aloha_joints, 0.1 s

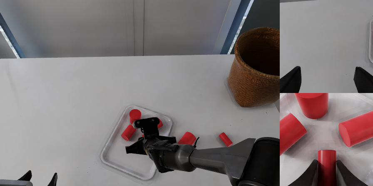R joints 57 114 -57 -70 23 105, 320 -4 28, 58 14 -81, 21 -98 -2, 23. L joints -6 1 2 1 28 -3, 169 288 138, 90 -5 -42, -9 -99 -7, 69. Camera -13 28 730, 62 -1 -79, -2 -100 0
[-0.101, 0.021, 0.036, 0.009, 0.484, -0.060, 0.69, 0.994, 1.997, -1.001, -1.220, 0.409, 1.830, 0.23]

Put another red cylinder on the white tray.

[-0.101, 0.021, 0.036, 0.009, 0.484, -0.060, 0.70, 0.992, 2.000, -0.992, -1.231, 0.416, 1.830, 0.00]
